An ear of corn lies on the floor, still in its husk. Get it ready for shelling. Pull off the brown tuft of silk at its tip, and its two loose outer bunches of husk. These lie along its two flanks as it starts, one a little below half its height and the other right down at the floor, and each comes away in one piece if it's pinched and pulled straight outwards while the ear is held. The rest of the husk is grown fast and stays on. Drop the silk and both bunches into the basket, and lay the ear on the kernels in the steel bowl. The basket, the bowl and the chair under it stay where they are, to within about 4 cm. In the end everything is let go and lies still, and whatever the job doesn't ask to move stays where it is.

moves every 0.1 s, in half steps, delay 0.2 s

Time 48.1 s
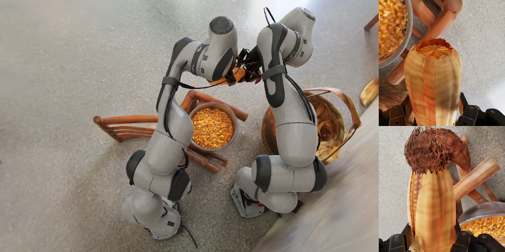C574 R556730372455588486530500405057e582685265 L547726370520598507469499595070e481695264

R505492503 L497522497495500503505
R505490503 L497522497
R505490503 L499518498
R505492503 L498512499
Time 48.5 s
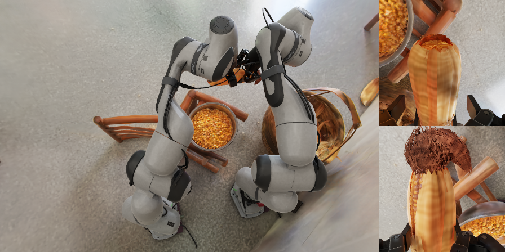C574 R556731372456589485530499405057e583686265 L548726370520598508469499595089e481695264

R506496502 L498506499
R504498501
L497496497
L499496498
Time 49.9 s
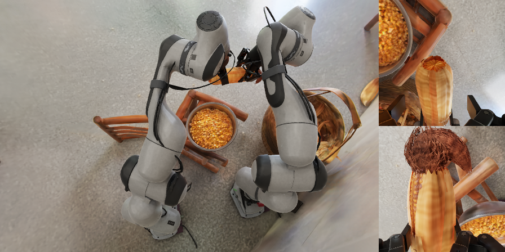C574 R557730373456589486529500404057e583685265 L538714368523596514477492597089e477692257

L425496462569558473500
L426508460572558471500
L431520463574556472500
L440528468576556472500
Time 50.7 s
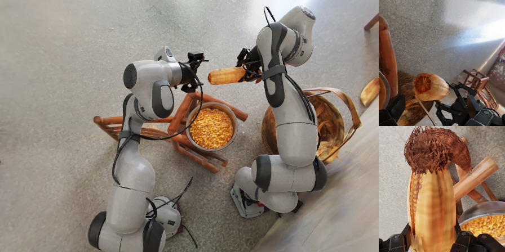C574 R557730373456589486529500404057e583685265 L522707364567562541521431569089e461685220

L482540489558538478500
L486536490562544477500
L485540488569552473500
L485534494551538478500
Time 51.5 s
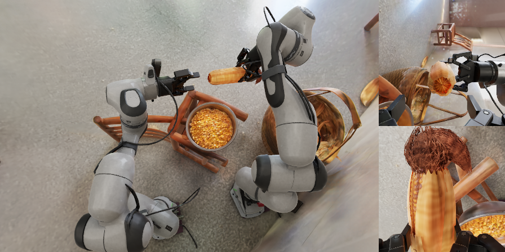C574 R557730373456589486529500404057e583685265 L516718360593525528522403513089e451686222

L500500506
L498502506
L497506505
L499508504
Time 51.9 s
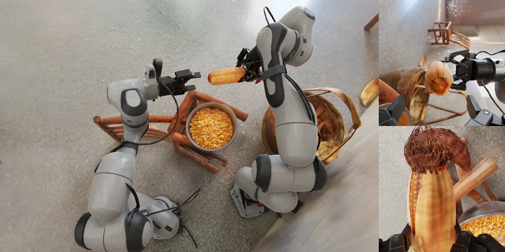C574 R557730373456589486529500404057e583685265 L518717360593523528521403510089e451686223

L499506502
L500504500
hold
hold
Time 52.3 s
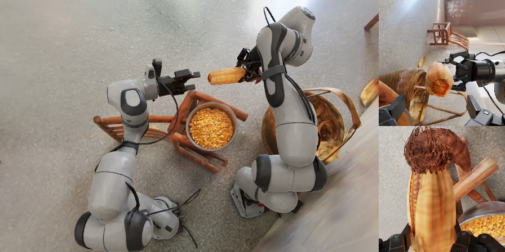C574 R557730373456589486529500404057e583685265 L517717361593522528520402510089e451686223

hold
L523504508501500502500
L545506518503500505500
L567512528505500505500
L582516536505500505500
L592518543505500505500
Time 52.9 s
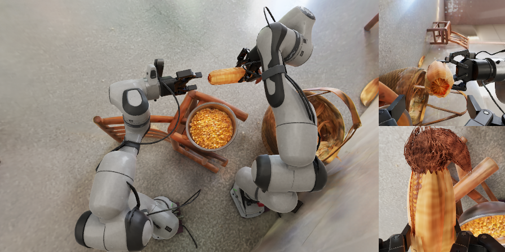C574 R557730373456589486529500404057e583685265 L520718361594522527520402509089e452686224

L595520548503498505500
L589520546503498505500
L585520545501496504500
L564514540501496504500
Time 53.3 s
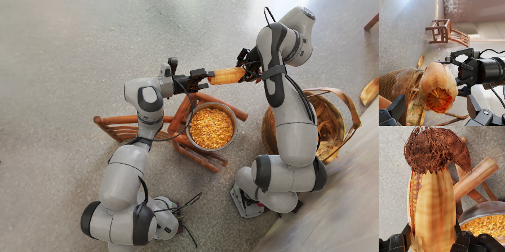C574 R557730373456589486529500404057e582685265 L533721364594522526520402507089e456685230

L547508535
L524502527
L511496521
L504494518
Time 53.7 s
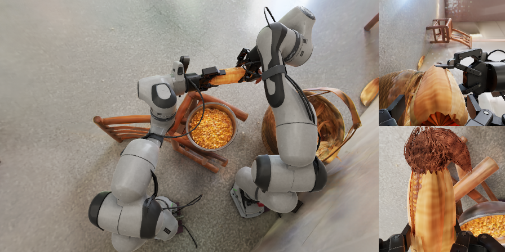C574 R557730373456589486529500404057e582685265 L543724367594523526521403508089e460685235

L502494515
L503494513
L503496513
L505496512501498502460
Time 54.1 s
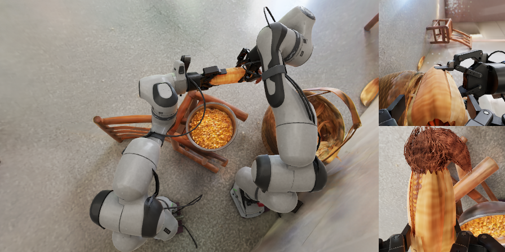C574 R557730373456589486529500404057e582685265 L544724368594523527522403507089e461685235

L504500509499498502460
L502500507499500502460
L499502504500500500460
L498502501498500499460
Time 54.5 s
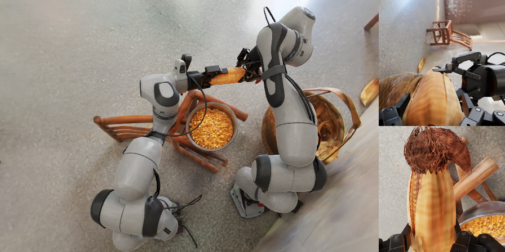C574 R557730373456589486529500404057e582685265 L545723370593523528522403507072e461685236

L498502499498500499460
L498500499498500499460
L498500499498500499460
R498500499500498500532 L498500499498500499460
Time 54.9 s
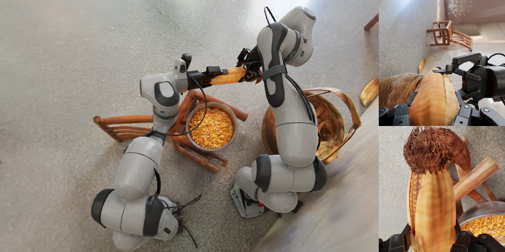C574 R557730373456589487529500404057e582685265 L545723370593524528523403506056e462685236

R498500499500498500532
R498500499500498500532
R502502499500500500525 L501498496
R504504499500500500516 L502490494
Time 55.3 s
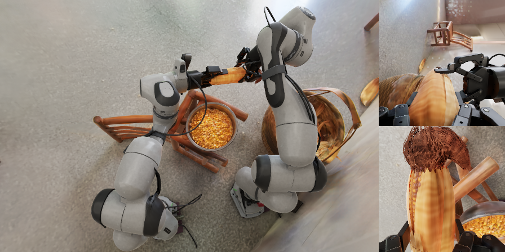C574 R557729373456589487529500404068e582685265 L544724371593524528523403507056e462685236

R504504501500500500507 L502484492
R504504501 L502484492
R504504501 L500486492
R504504501 L500490492
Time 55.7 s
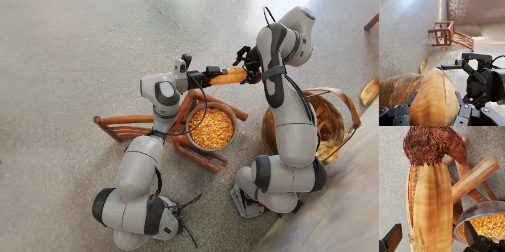C574 R556729373456589487530501404089e582685265 L545725371593524528523403508056e462685237

R504504501 L500494492
R504502501 L500498494
L500500494
L500504494
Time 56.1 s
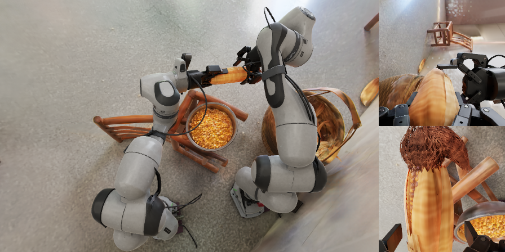C574 R557730372456589487530500404089e582685265 L545723371593524528523403507056e462685236

R534512513504500486500 L499504496
R568524526507500473500 L499504496
R598534536512502462500 L499504496
R611538544513502458500 L499502498
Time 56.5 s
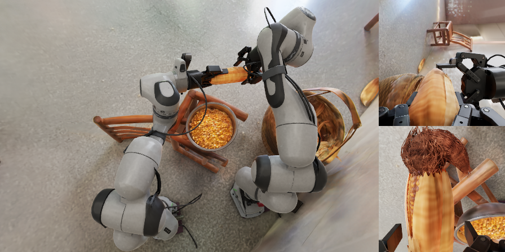C574 R559730373458590487529500404089e582685265 L545723370593524528522403507056e462685236

R603532540508500469500
R592528535505500481500
R567520528503498490500
R548514523
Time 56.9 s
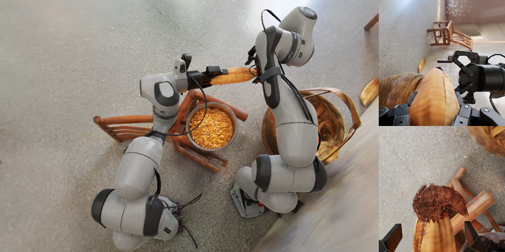C574 R573735378474596493528500404089e583685265 L545724370593524528522403508056e462685236

R528508518
R515502512
R511500511501498496460
R511498511501500496460
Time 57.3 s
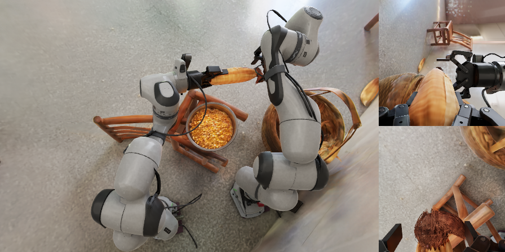C574 R580738379475597493529500404089e584686267 L545723370593524528522403507056e462685236

R511498511501500496460
R511498511501500496460
R510498511501500496460
R506498510501500498460
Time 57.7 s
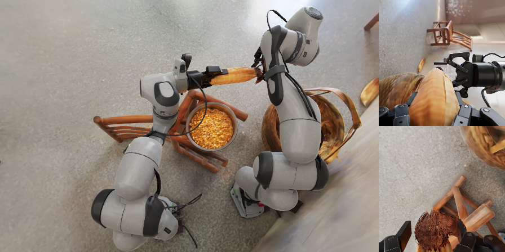C574 R580738380476597493529500404062e584686267 L545723370593524528522403507056e462685236

R502496507501500498460
R498498506500500500461
R499498504500500500468
R499498502500500500468
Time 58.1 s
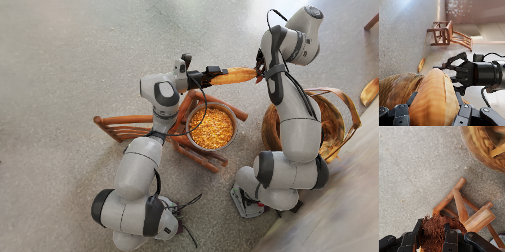C574 R581738380477597494529500404033e584686268 L544723370593524528522403507056e462685236

R501498502500500500468
hold
hold
hold
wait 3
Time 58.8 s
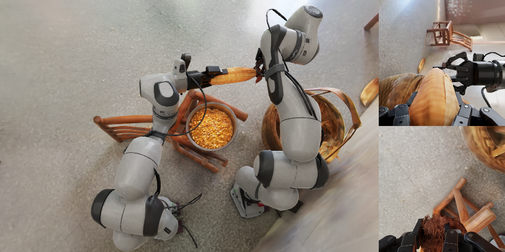C574 R581738381477597494529501404033e585686268 L544723370593524528522403507055e462685236

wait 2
R514502502
R527506507
R543504503
R553500502
R562478477 L495502503
R554456450 L495502503
R542442410505500489490
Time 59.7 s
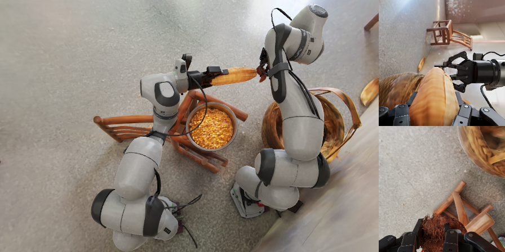C574 R587737382477597494528501404033e586686269 L545723370593523528522403507055e462685236

R532434380510504478490
R518440345522510456490
R509454318530516442490
R507472301537520431490 L508500502483496495490
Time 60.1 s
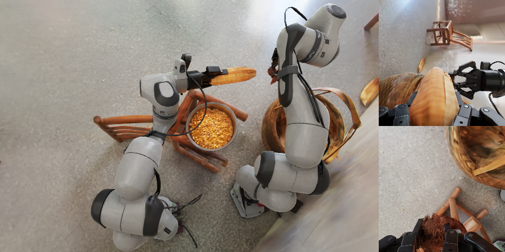C574 R596729375483598498526502403033e582686262 L545723370593524528522403507055e462685236

R510488296543524424490 L514500502465490491490
R523512310544524427490 L520500503454488488490
R536530325543524433490 L526500505448486486490
R557552356538522442490 L529500508444484485490
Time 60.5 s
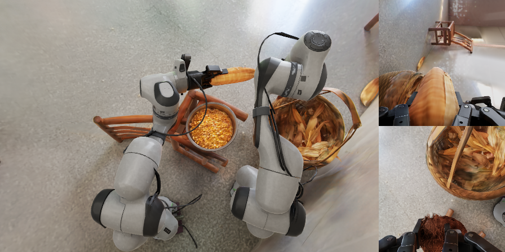C574 R598717351516598513520510403033e563693234 L545724370593524528519403517055e462685236

R573566379534518451490 L530500510444482485490
R594584411529514460490 L531500514444480485490
R605596432525510469490 L532498519444480485490
R621612457520508478490 L531498523444478485490
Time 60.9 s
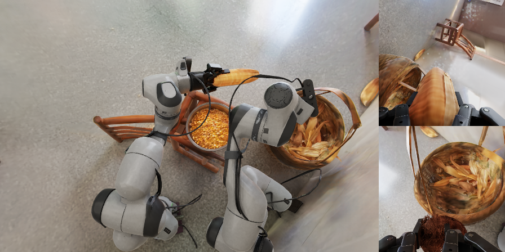C574 R605718331547585525515521403033e546713210 L548724368593524526510411545055e462685236

R631622475516504486490 L533496525444478485490
R638632487513502491490 L532496527444478485490
R640634494510500492490 L534494528444476483490
R640634495508500494490 L534494528444476483490
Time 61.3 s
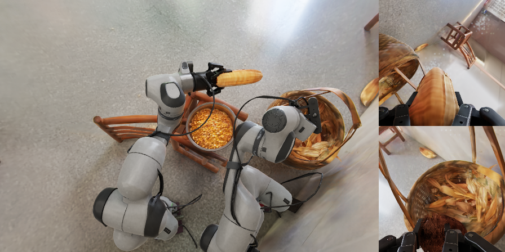C574 R622730326559575529513526404033e541725203 L551724368593525526500429570055e463685236

R637634497508498494490 L534494528444476483490
R594602498505498497490 L534492528444476483490
R552570497 L534492528445476481490
R519540499 L536492528445476481490
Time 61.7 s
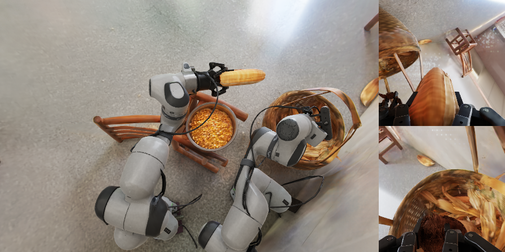C574 R642746326563571530512530405033e540725204 L554724368593526526488453588055e464685237

R504522501502494501490 L536492528445476481490
R501520498502494501538 L530494527462480488490
R501520498502494501538 L524492527479486492490
R499520496501494502538 L518492525491490496490
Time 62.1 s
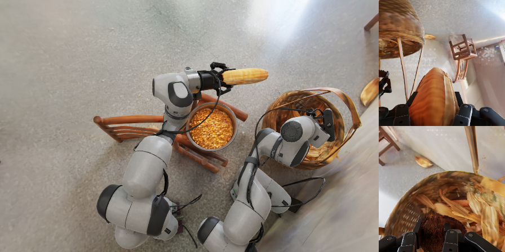C574 R647750326564571530511530405033e539722207 L557724369593527527478481596055e465685238

R497516495501496502530 L514492524497492497490
R495510497502496501522 L515494523501492498490
R492502500502498501513 L513494522501492498490
R491500502 L514496518502494499490
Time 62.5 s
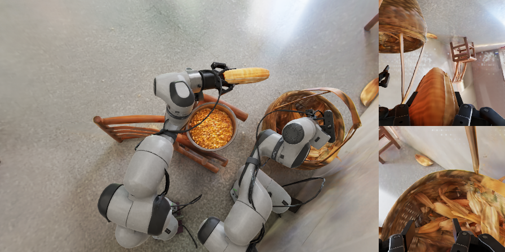C574 R648752325562572531513530405062e539722207 L558724369592527527475489596055e466686239

R493498502 L511496513
L506498508
L501500504
hold
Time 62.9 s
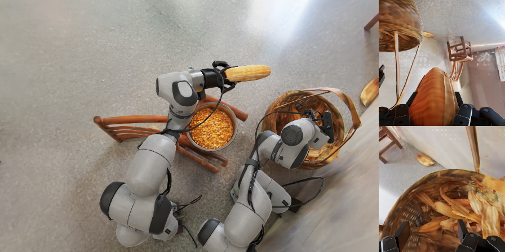C574 R647752325563571533514531406071e539724206 L560723372592526530472489595055e467686240

hold
L497500497
L497500497
L497500497
L497500497
L497500497
L497500497
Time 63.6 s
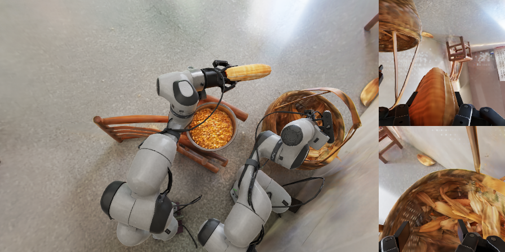C574 R647752325563571533514531406071e539724206 L560723372592526530472488595055e468686240

L497500497
L497500497
L497500497
L497500497
L497500497
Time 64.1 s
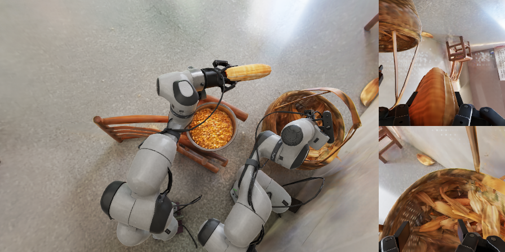C574 R647752325562571533514531406071e539724206 L560723372592526530472488595055e468686240

L497500497
L497500497
L497500497
L497500497
L499500496
hold
R461468498498498501500
R420440496497498503500
R386410495499496504500
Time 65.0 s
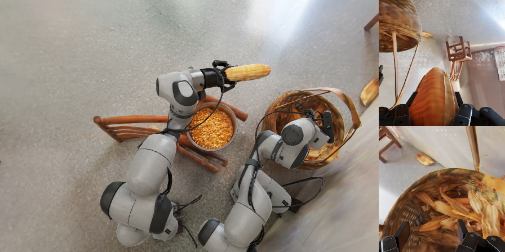C574 R646752325562572532513531406071e539724205 L559723372592526530472488595055e467686240

R368394492501496504500
R365392487501496504500
R367396486501496504500
R375404496497496510500
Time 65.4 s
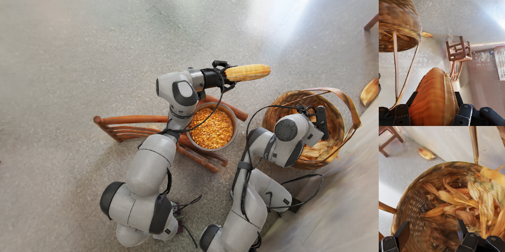C574 R631740325558575532514530405071e541727201 L559723372592526530472488595055e467686240

R381408506496494514500
R388416526493492525500
R395420547489488532500
R402428573486484546500
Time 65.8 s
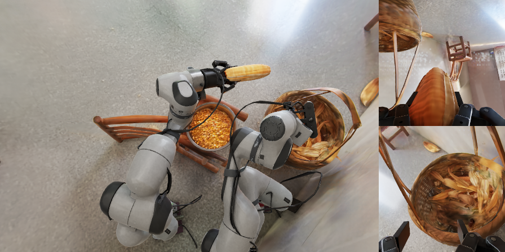C574 R610726324553578534515530406071e543728199 L559723372592526530472488595055e467686240

R407434593481480555500
R416440616478476567500
R422442630476472574500
R428444640475470580500
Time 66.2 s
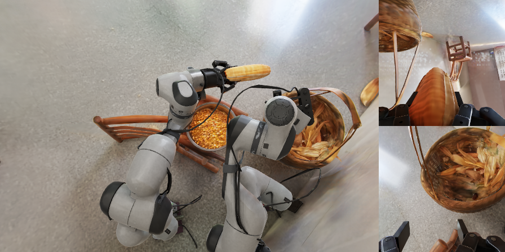C574 R593716331532589534518529406071e549714207 L559723372592526530472488595055e467686240

R431444645474468582500
R439460645477472571500
R448474641481476557500
R461500632489484534500
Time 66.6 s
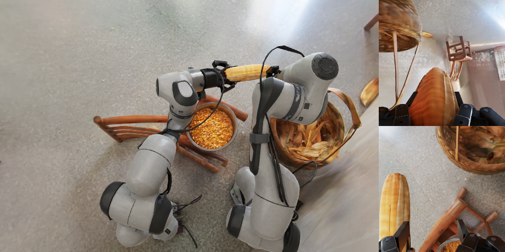C574 R580709349489596525520527406071e564695226 L559723372592526530472488595055e467686240

R468518620493490519500
R481512582498496506500
R489500551
R497488528506504500500
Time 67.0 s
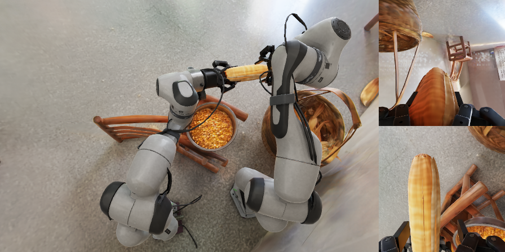C574 R574711367468593515525524406071e576686246 L560723372592526530472488595055e467686240

R504482516507506498500
R505484512507508498500
R505490512505508497500
R506496510505506497500
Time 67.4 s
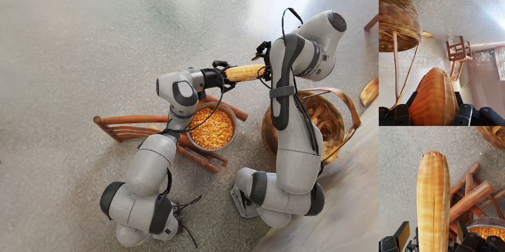C574 R572712371467593514526523406071e578686250 L560723372592526530472488595055e467686240

R504500507
R505502503
R504504499
R503504497
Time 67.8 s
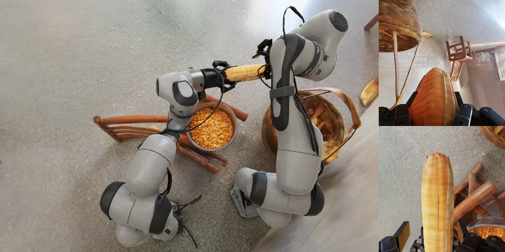C574 R572710373467593517524525406071e578686250 L560723372592526530472488595055e467686240

R503506497
R503506497
R503506497
R503506497
R502504499
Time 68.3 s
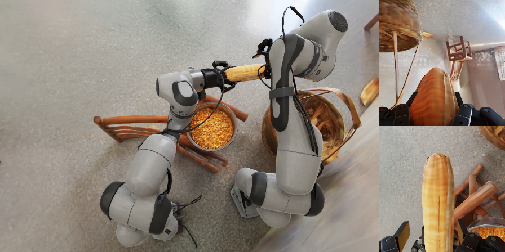C574 R573710373468593517524525406071e578686250 L560723372592526530472488595055e467686240

hold
hold
hold
hold
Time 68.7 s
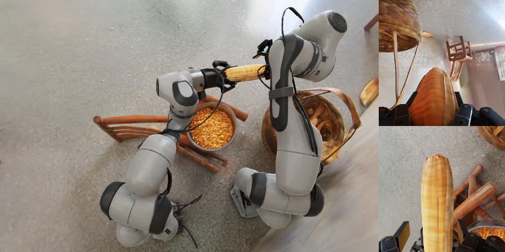C574 R573711372468593517524525406071e578686249 L560723372592526530472488595055e467686240

R491520504500504500500
R484540506500508500500
R480552507498506501500
R478552505
R482538504
R487522501
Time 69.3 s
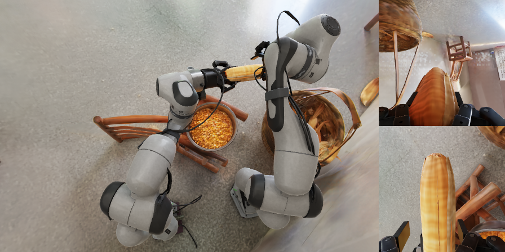C574 R571716374469594517522525406071e577686248 L560723372592526530472488595055e467686240

R492508500
R492500498
R494498500
R494498500
